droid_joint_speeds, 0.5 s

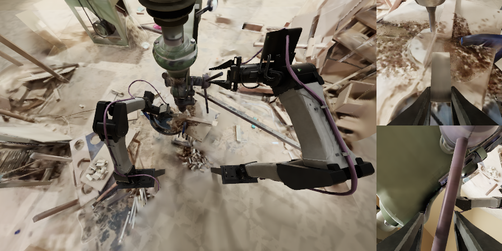R joints 10 90 100 -45 -59 96, 353 -101 418, 27 92 -29, -64 -5 -76, 36. L joints -9 132 83 -35 55 82, 394 109 26, -7 -82 -57, -100 8 1, 22. Camera 50 1 713, 35 -2 -94, -4 -100 0

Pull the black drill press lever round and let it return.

[0.00, 0.00, 0.00, 0.00, 0.00, 0.00, 0.60, 0.00, 0.00, 0.00, -0.01, 0.00, 0.01, 1.00]
